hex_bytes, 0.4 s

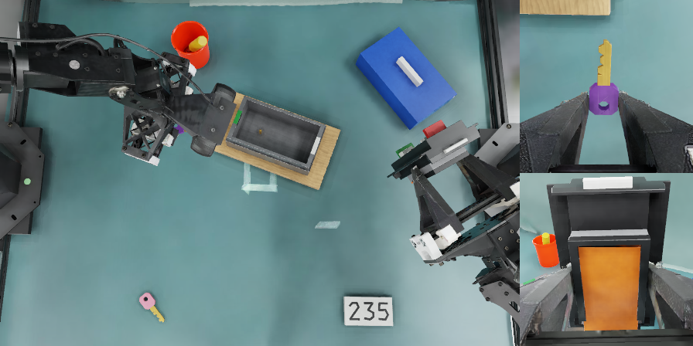R 215 548 129, -50 -1 87, 87 2 50, 48. L -134 677 224, 13 99 3, -36 7 -93, 19. Camera 769, -1 98 21, 100 1 0

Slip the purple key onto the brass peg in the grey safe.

800800800800800800EC9A036F78497B17827E2FFF
